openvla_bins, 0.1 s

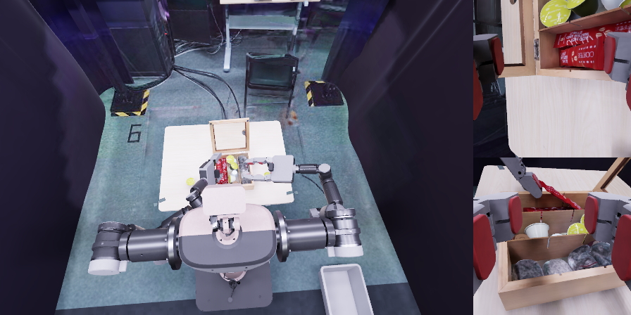R 59 67 1441, -91 2 42, 15 -92 37, 71. L -101 40 1481, 22 -30 93, 3 95 30, 106. Camera 1466, 0 -47 -88

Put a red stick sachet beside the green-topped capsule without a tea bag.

128 128 128 128 128 128 167 128 127 126 131 127 129 254
